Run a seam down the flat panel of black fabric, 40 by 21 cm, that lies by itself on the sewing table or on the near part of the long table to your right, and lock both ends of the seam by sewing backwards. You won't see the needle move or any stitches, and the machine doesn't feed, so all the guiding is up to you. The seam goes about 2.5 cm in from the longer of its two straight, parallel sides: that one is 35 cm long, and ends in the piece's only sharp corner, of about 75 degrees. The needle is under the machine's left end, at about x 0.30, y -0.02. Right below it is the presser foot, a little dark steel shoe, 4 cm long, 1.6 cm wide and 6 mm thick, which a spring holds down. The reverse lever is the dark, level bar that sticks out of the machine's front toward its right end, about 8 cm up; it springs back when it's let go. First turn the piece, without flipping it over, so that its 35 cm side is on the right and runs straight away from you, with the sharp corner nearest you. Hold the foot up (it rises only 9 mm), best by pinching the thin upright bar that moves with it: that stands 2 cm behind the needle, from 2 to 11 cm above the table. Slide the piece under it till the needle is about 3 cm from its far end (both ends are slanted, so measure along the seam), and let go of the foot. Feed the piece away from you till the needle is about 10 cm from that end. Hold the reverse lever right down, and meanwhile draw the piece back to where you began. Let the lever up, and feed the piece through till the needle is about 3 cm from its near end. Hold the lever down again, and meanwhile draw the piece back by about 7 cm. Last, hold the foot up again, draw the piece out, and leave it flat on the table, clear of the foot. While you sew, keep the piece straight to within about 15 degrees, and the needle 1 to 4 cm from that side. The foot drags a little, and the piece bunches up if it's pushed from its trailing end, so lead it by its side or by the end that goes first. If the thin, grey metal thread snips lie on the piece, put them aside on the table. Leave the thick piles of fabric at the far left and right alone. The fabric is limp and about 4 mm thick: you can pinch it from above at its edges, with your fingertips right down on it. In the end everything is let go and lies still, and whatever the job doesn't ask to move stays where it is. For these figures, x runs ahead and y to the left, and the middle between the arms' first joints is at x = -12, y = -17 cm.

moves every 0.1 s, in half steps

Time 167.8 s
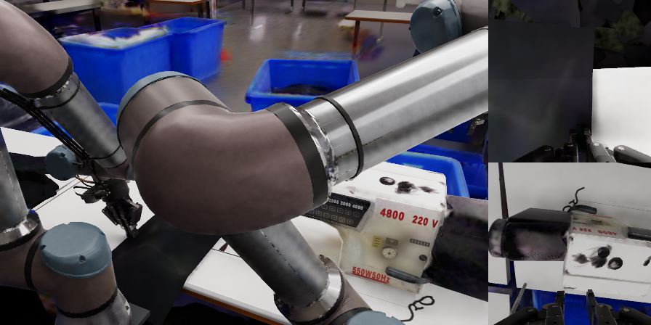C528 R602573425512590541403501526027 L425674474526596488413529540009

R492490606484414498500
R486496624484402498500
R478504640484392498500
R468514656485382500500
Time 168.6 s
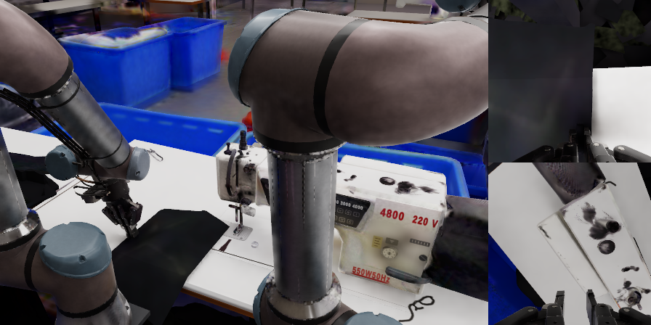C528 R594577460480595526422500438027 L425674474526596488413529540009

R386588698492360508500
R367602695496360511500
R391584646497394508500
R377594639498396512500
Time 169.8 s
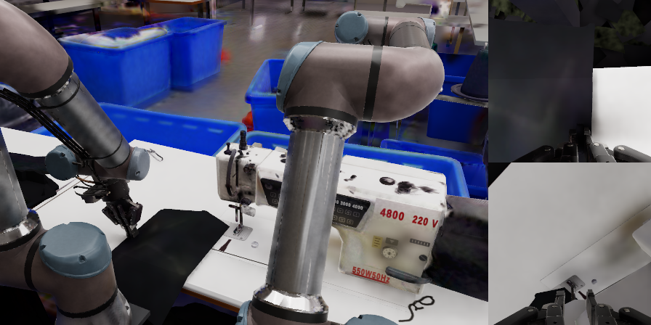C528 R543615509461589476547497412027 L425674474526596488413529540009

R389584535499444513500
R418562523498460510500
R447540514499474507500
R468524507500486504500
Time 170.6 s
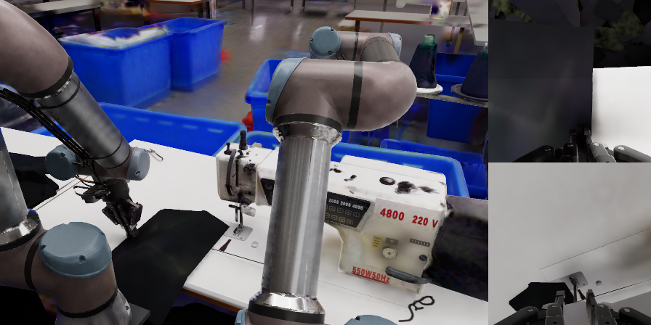C528 R531625513462587468564500424027 L425674474526596488413529540009

hold
hold
hold
hold
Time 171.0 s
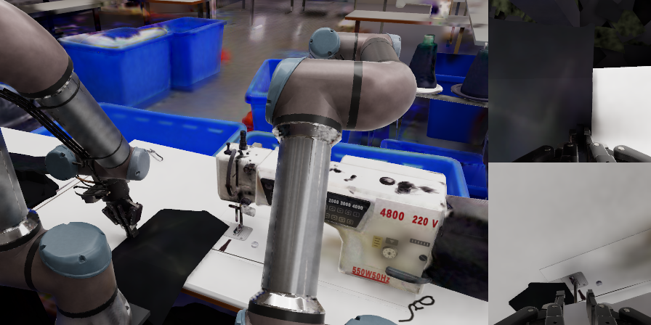C528 R531625513462587468564500424027 L425674474526596488413529540009

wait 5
R483530490492494506500
R440604456473484523500
R385690411450474546500
R393680416454476544500
R361720377441474556500
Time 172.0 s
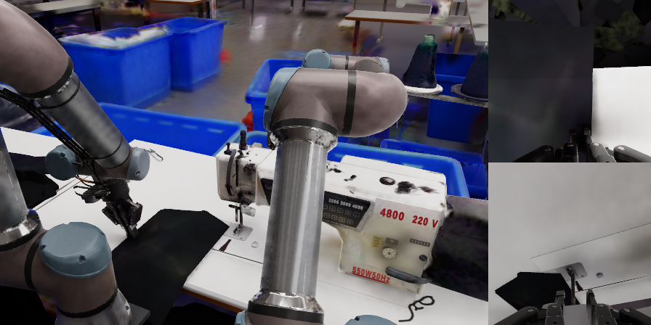C528 R521641505454575453571498429027 L425674474526596488413529540009

R394664402456482543500
R383672381449484548500
R398644392456488543500
R422608416466492532500
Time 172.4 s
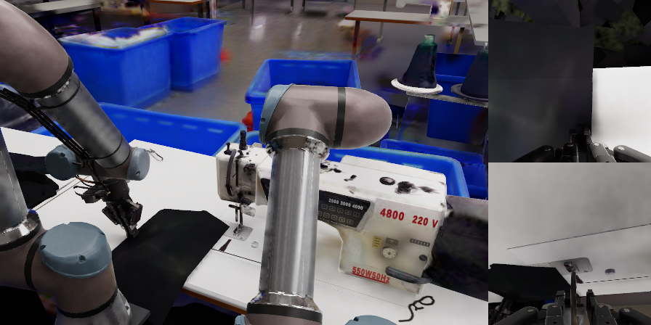C528 R507661493446554436576499435027 L425674474526596488413529540009

R449570444477494523500
R470540467488498512500
R486522482494498507500
R493512490
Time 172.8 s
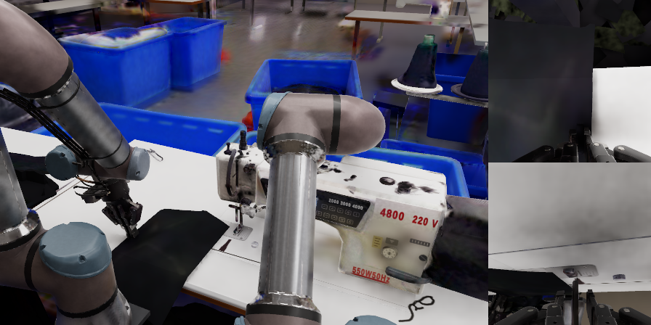C528 R503667487443546432577500436027 L425674474526596488413529540009

R496508495
R498506496
hold
hold
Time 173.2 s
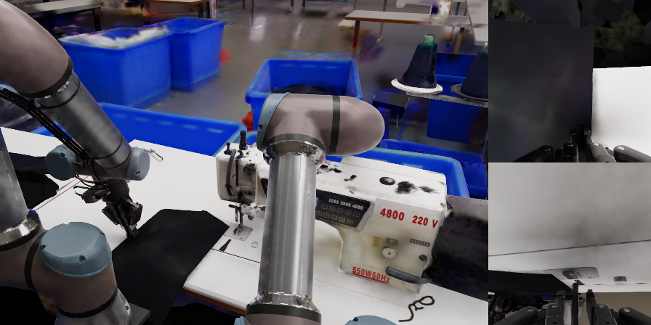C528 R502668487443545431577500436027 L425674474526596488413529540009

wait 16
R497500497
R495500493
R492502492
R491502489
R489504490
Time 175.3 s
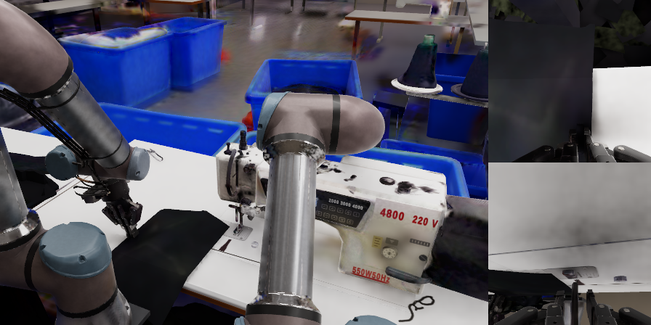C528 R502668486443545431577500436027 L425674474526596488413529540009

R489502490
R491502489
R492502491
R492502491
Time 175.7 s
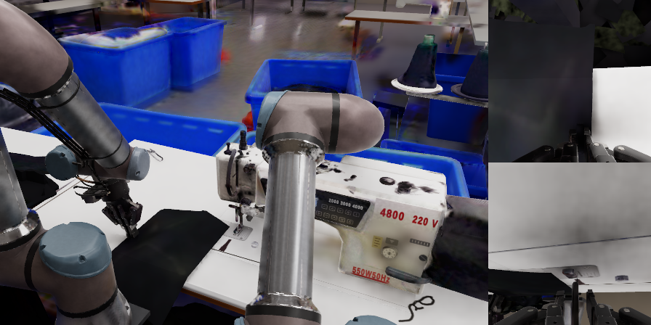C528 R501668485443545431577500436027 L425674474526596488413529540009

R492504492
R492504492
R492504492
R492502492499502498500
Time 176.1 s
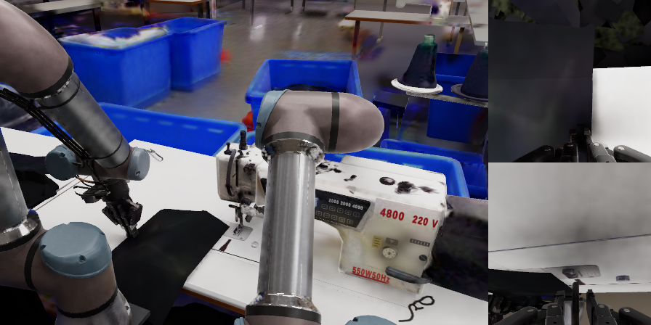C528 R500668484443545431577500436027 L425674474526596488413529540009

R492502492
R492502492
R492502491
R492502491
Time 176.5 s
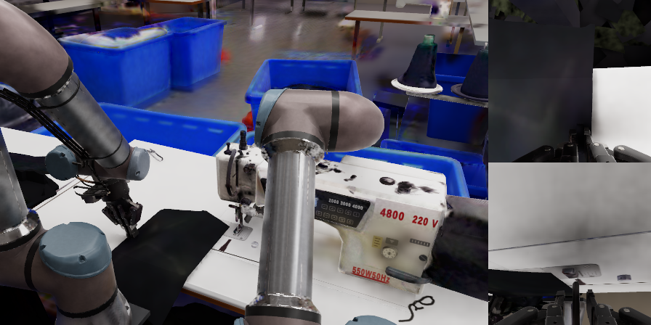C528 R500668484443546432577500436027 L425674474526596488413529540009

R494502492
R495502493
R496502495
R497502497
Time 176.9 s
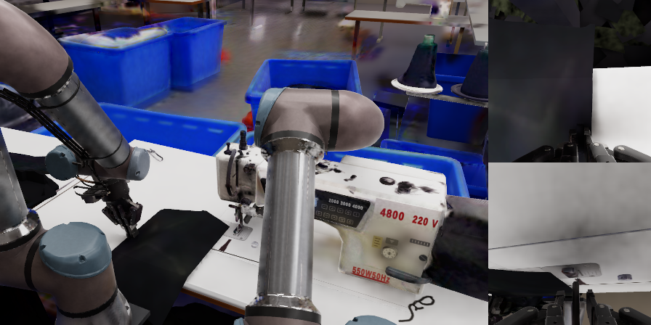C528 R499668483443546432577500436027 L425674474526596488413529540009

hold
R497502499498500501474
R499502498500500500474
R500500500500500500474
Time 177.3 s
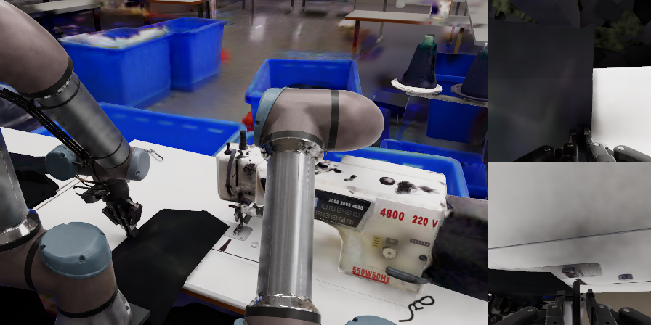C528 R499668483443546432577500436020 L425674474526596488413529540009

hold
R500500500500500500488
R500500500500500500492
R500500500500500500492
R500500500500500500492
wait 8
R500494500
R500486500
R500486500
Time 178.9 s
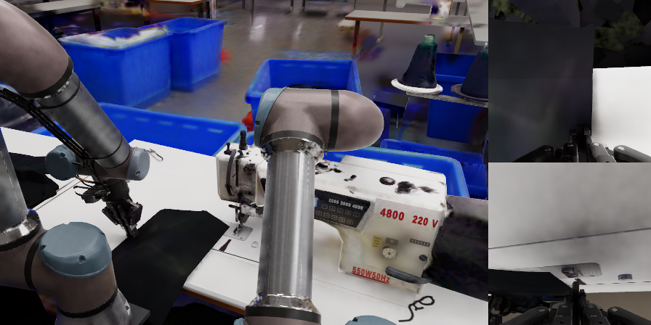C528 R499668483443546432577499436009 L425674474526596488413529540009

R500486500
R500488500
R500492500
R500494500
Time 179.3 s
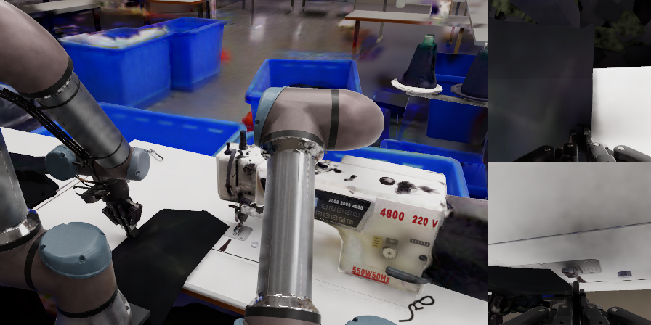C528 R499667483443546432577499436009 L425674474526596488413529540009

R500494500
R500494500
R500494500
R500494500
R500492500
R500492500
R500494500
R500494500
R500494500
R500494500
R500496500
R500496500
R500496500
R500496500 L509500496
R500496500 L520500491
R500496500 L528500488
R500496500 L533500486
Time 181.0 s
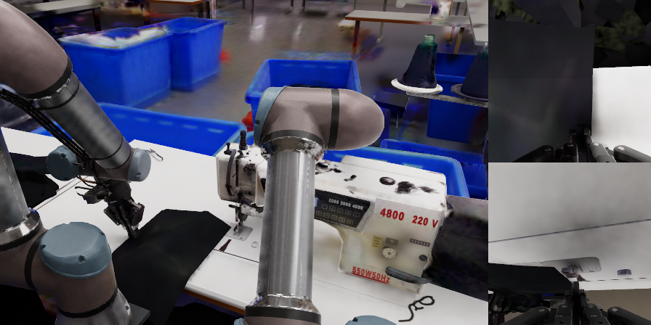C528 R499666483443546432577499436009 L427674473526596488413529540009

R500496500 L533500486
R500496500 L531500486
R500496500 L526500489
R500496500 L524500490
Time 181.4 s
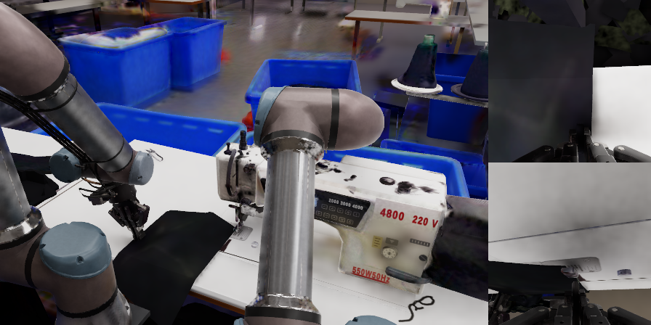C528 R499666483443546432577499436009 L431674472526596488413529540009

R500496500 L522500490
R500496500 L522500490
R500496500 L520500491
R500496500 L518500490
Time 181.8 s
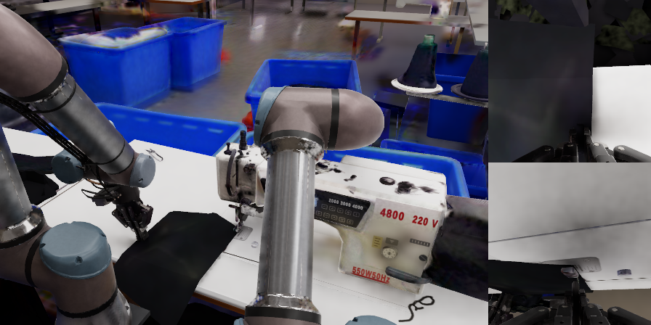C528 R499666483443546432577499436009 L433674471526596488413529540009

R500496500 L516500491
R500496500 L514500492
R500496500 L515500494
R500496500 L513500494
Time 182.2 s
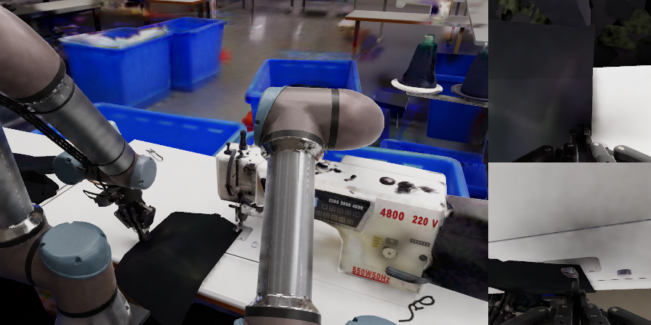C528 R499666483443546432577499436009 L435674470526596488413529540009

R500496500 L511500495
R500496500 L511500495
R500496500 L509500496
R500496500 L508500494
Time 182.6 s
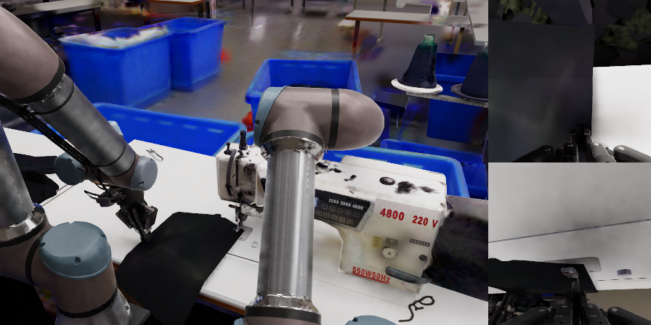C528 R499666483443546432577499436009 L436674469526596488413529540009

R500496500 L508500494
R500496500 L508500494
R500496500 L509500496
R500496500 L509500496
